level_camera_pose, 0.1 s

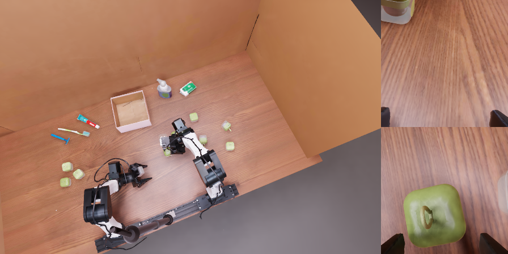R -103 1365 304, -48 87 -12, -15 6 99, 51. L -235 1405 178, 83 46 30, 40 -13 -91, 69. Camera 1429, 0 95 30, 100 0 0
R474841326452587488485506599051 L441851295583546530540487409069

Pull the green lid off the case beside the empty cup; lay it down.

R472838325462593498509506599045 L440844293585542533537499407070
